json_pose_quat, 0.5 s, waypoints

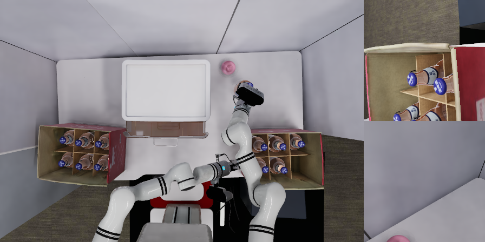R 584 -304 213, 52 -32 -79, -52 -86 1, 53. L 289 -290 260, 5 -77 -64, -3 64 -77, 18. Camera 483 -62 1400, -2 3 -100, -2 -100 -3
{"right": {"position": [0.584, -0.304, 0.213], "rotation": [0.090, 0.912, -0.252, 0.310], "gripper": 0.053}, "left": {"position": [0.289, -0.290, 0.260], "rotation": [0.019, -0.024, 0.904, -0.426], "gripper": 0.018}}

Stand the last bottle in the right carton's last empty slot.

{"right": {"position": [0.591, -0.305, 0.209], "rotation": [0.085, 0.913, -0.253, 0.307], "gripper": 0.040}, "left": {"position": [0.289, -0.288, 0.258], "rotation": [0.018, -0.025, 0.906, -0.422], "gripper": 0.000}}
